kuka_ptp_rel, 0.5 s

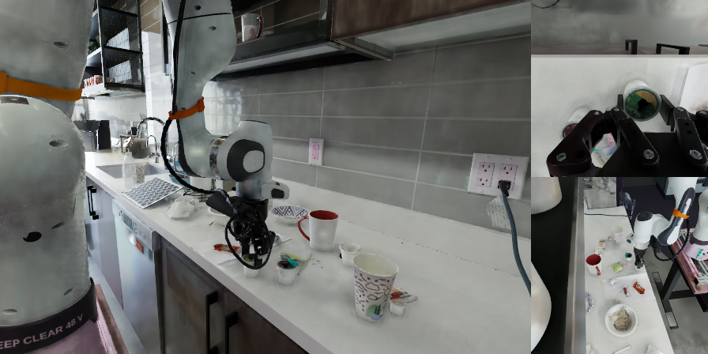R joints 3 10 9 -151 -7 162 14, 413 93 42, -1 0 -100, -4 100 0, 48. Camera 15 -427 396, 63 75 -21, 77 -64 3

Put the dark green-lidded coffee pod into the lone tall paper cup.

PTP_REL {A1 0.12, A2 -0.02, A3 -0.19, A4 0.01, A5 -0.01, A6 0.01, A7 -0.04}
GRIP(33.5)
